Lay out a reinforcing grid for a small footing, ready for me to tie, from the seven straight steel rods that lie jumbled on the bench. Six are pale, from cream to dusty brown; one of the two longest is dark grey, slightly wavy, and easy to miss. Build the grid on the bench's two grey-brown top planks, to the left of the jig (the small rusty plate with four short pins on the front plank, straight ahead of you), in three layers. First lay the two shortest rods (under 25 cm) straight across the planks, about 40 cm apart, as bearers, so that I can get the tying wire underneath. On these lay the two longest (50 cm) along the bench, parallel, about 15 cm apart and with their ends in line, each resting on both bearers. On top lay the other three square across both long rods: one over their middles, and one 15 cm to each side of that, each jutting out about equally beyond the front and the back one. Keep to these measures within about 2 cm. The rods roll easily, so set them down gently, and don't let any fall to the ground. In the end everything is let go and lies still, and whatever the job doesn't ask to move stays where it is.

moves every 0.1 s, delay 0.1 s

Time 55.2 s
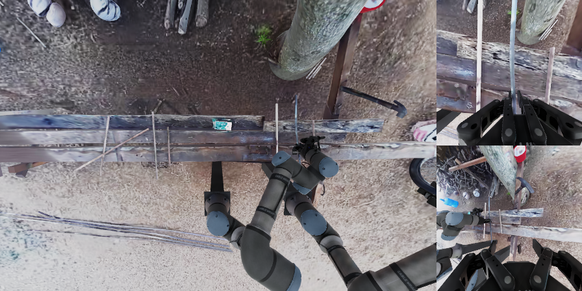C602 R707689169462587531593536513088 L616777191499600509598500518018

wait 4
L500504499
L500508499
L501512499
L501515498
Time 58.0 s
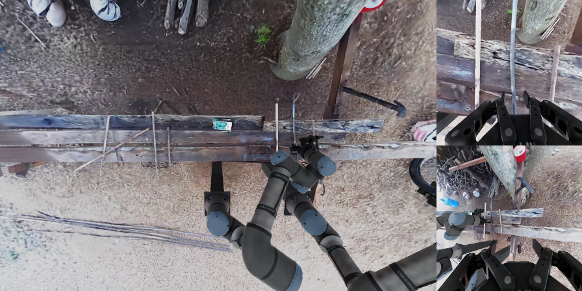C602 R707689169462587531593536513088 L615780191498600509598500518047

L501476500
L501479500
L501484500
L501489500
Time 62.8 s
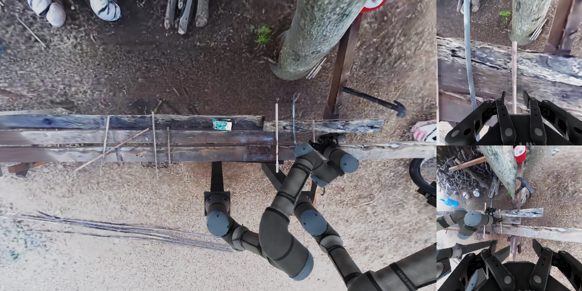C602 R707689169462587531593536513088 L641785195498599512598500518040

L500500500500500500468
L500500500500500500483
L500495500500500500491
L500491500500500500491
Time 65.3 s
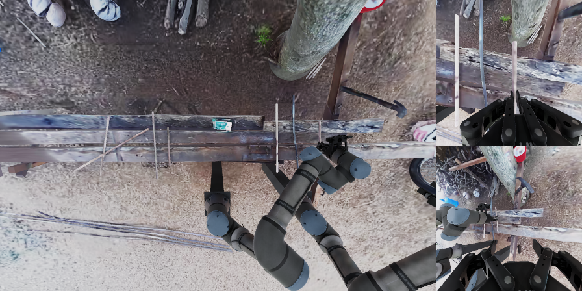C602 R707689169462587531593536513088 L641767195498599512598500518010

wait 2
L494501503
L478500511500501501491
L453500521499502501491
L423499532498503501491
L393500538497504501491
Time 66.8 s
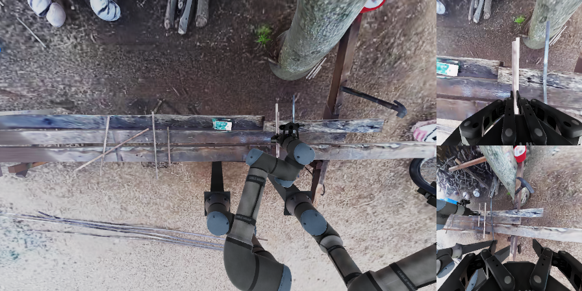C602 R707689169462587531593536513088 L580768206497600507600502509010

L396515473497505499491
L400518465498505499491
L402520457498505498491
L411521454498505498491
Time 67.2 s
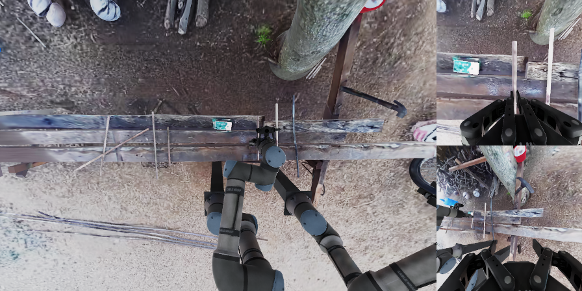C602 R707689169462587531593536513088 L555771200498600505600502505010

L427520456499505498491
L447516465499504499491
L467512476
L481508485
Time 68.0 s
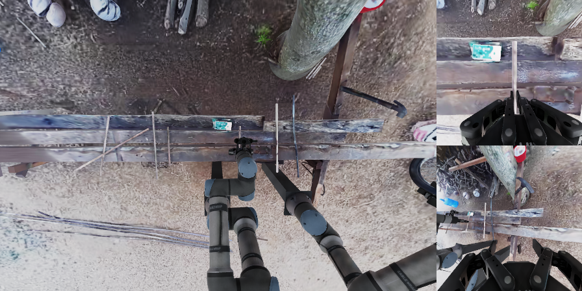C602 R707689169462587531593536513088 L533777187500600504600500500010

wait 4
L500504500
L500508499
L500513499
L500515499
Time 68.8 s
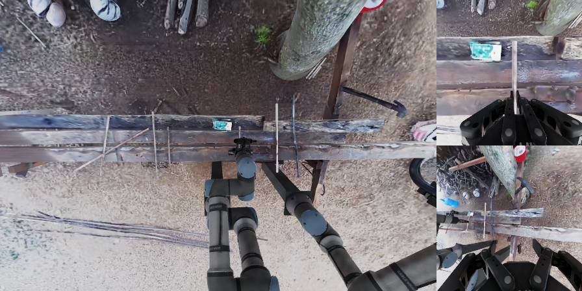C602 R707689169462587531593536513088 L533778187500600504600500500010

L500517499
L500518500
L500516500
L500515500
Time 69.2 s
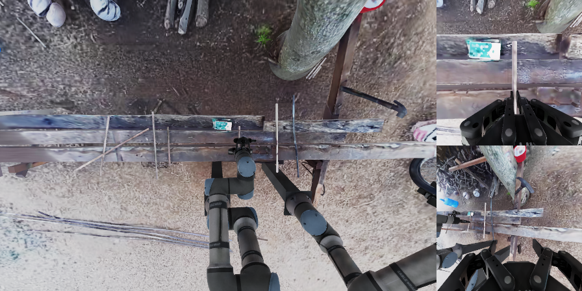C602 R707689169462587531593536513088 L533782186500600504600500500010

L500512500
L500509500
L500507500
L500505500
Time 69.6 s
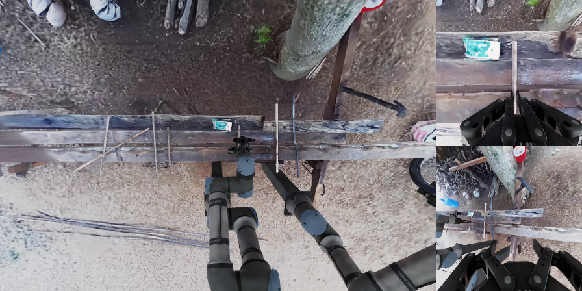C602 R707689169462587531593536513088 L533785186500600504600500500010

L500504500500500500528
L500502500500500500528
L500501500500500500528
L500501500500500500528
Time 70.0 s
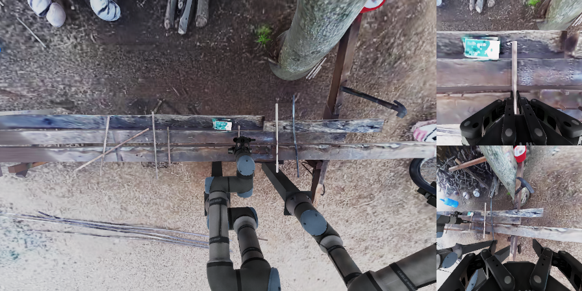C602 R707689169462587531593536513088 L533786187500600504600500500016

L500495500500500500516
L500489500
L500483500500500500509
L500478501500500500510
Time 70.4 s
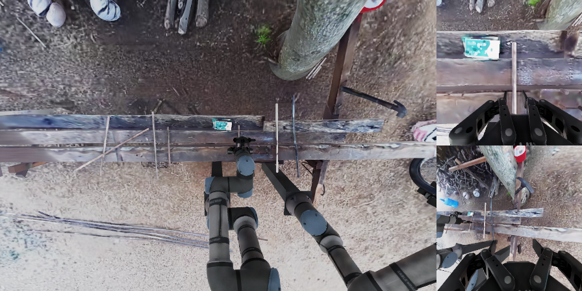C602 R707689169462587531593536513088 L533785186500600504600500500038

L500475501500500500510
L500479501500500500510
L500479501
L500478500
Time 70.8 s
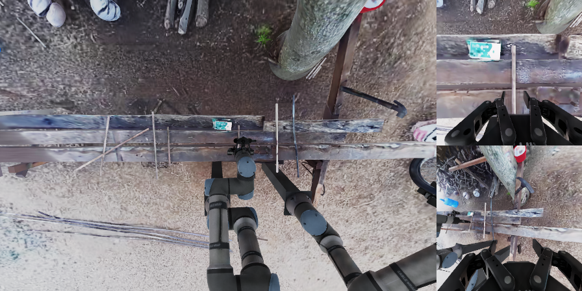C602 R707689169462587531593536513088 L533780186500600504600500500047

L500477500
L500480500
L500486501
L500491501
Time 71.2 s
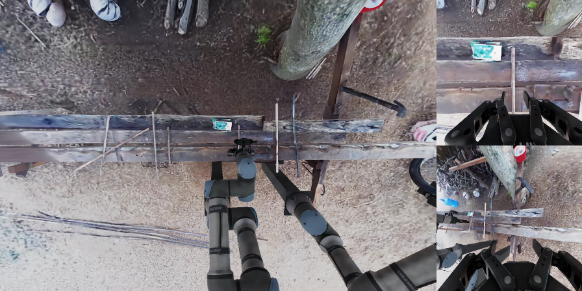C602 R707689169462587531593536513088 L533775186500600504600500500047

L500495501
L500497501
L500498500
hold
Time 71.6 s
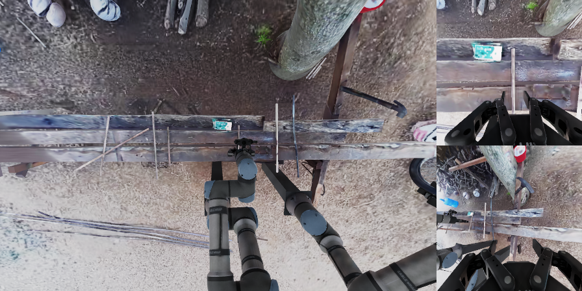C602 R707689169462587531593536513088 L533774186500600504600500500047

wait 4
L504499503
L515497510500499500500
L532494519500497500500
L555492529501495501500
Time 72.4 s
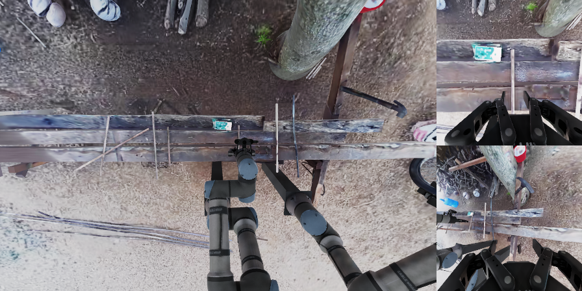C602 R707689169462587531593536513088 L534773187500600504600500500047

L579491536501493501500
L604492538502492501500
L626495535502491501500
L604498525502493501500
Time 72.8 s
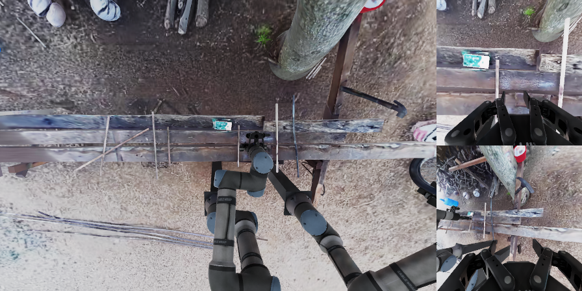C602 R707689169462587531593536513088 L550771196499600505600501505047

L615502516502493500500
L623505506503493500500
L633508497503493500500
L606508494502494500500
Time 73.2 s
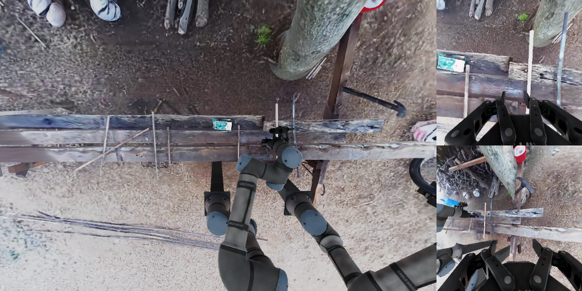C602 R707689169462587531593536513088 L578770202498600507599501511047

L602510487502494500500
L589510484502495499500
L572509484501496499500
L551507487
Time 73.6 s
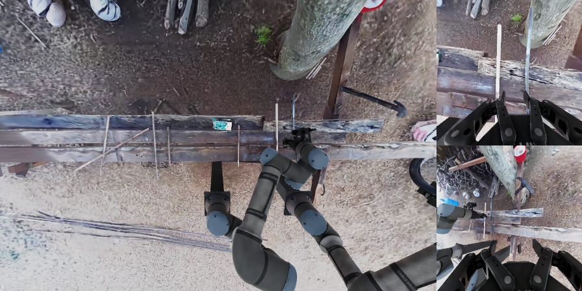C602 R707689169462587531593536513088 L603772201498600509599500516047

L531505491
L517504495
L508503497
L503502499
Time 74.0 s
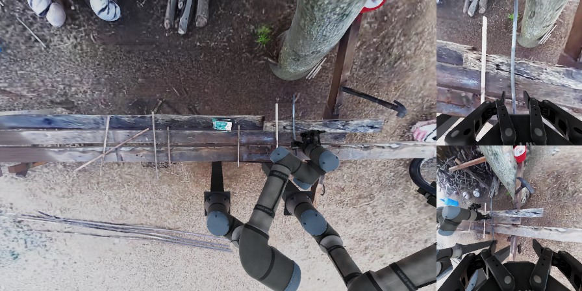C602 R707689169462587531593536513088 L613773198499600509598500518047

hold
L498500500
L497500501
L497500501
L497500501
L497499501
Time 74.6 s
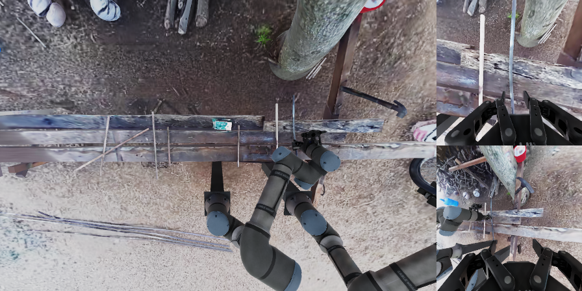C602 R707689169462587531593536513088 L614774198499600509598500518047

L499499500
hold
hold
hold
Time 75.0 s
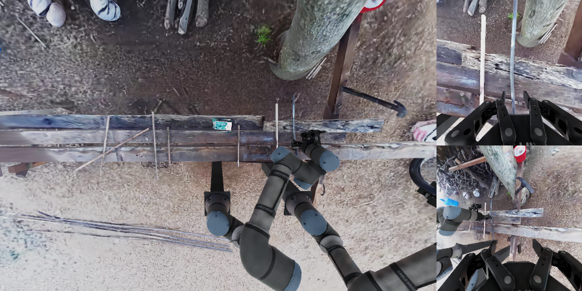C602 R707689169462587531593536513088 L614774198499600509598500518047

hold
L501506499
L501511498
L501517498
L501522498
L501524499
L500525500
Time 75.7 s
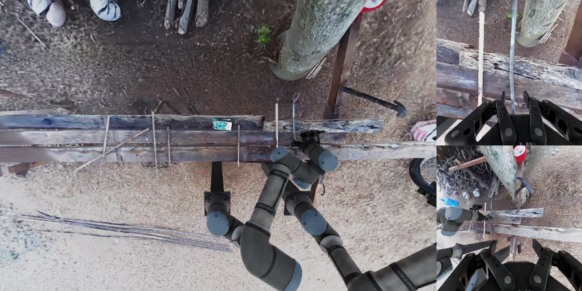C602 R707689169462587531593536513088 L614777198499600510598499518047

L500522500
L500519500
L500515500
L499512500
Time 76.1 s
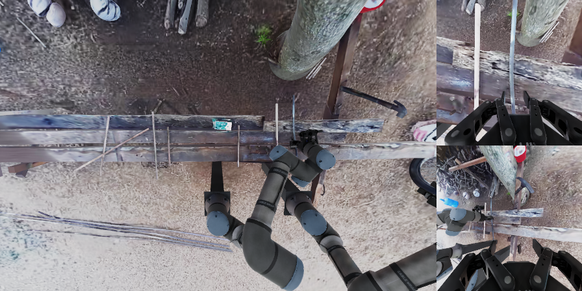C602 R707689169462587531593536513088 L614781198499600510598499518047

L499509500
L499508500
L499506500
L499505500
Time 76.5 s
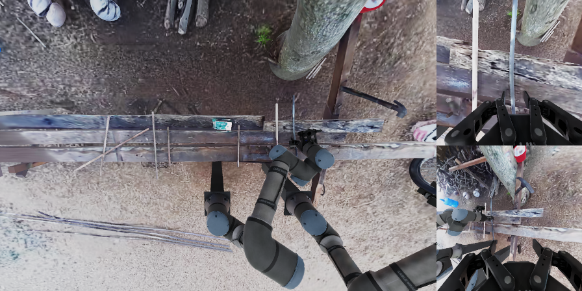C602 R707689169462587531593536513088 L614783198499600510598499518047

L499504500500500501460
L499503500500500501460
L500502500500500501460
hold
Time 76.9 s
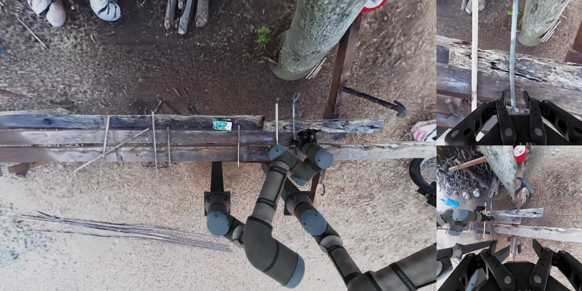C602 R707689169462587531593536513088 L614784198498600510598500518040

L501500500500500500468
L501500500500500500482
L500495500500500500481
L500491500500500500481
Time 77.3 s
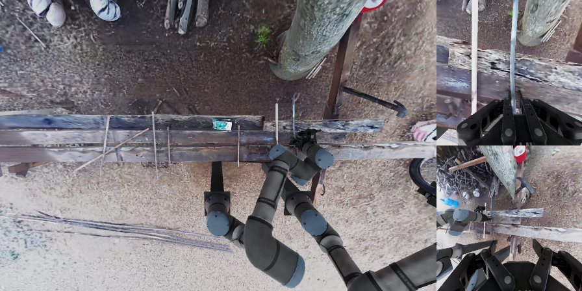C602 R707689169462587531593536513088 L614785198498600510598500518019

L500486500
L500480500
L501476501
L500474501
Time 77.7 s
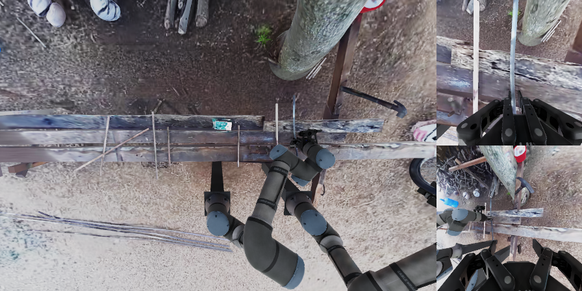C602 R707689169462587531593536513088 L614782198498600509598501518019

L500473501
L500477501
L500477501
L500477501
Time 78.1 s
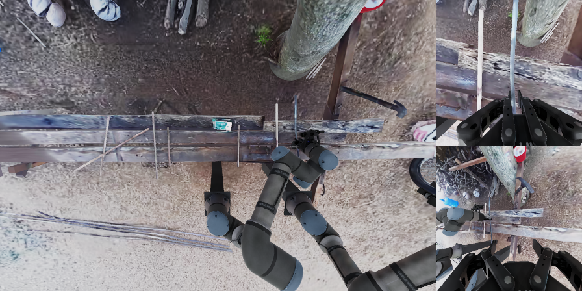C602 R707689169462587531593536513088 L614777198498600509598501518019

L500475501
L500474500
L500473500
L500478500
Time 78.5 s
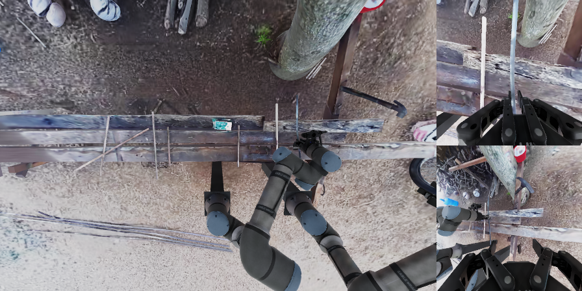C602 R707689169462587531593536513088 L614772198498600509598501518019

L500483501
L500489501
L500493501
L500495501
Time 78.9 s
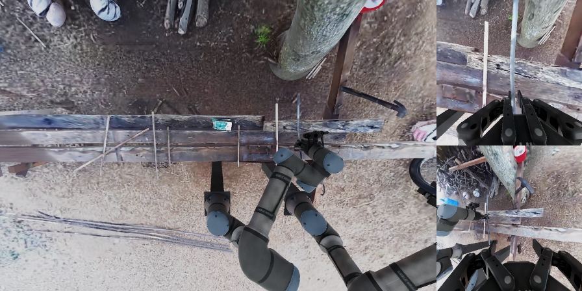C602 R707689169462587531593536513088 L614768198498600509598501518019

L500496501
L500497500
hold
hold
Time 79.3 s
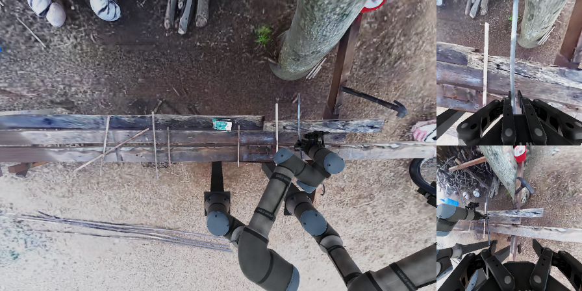C602 R707689169462587531593536513088 L614767198498600509598500518019

hold
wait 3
L495501502500499500490
L482499509500496500490
L460497519499491500490
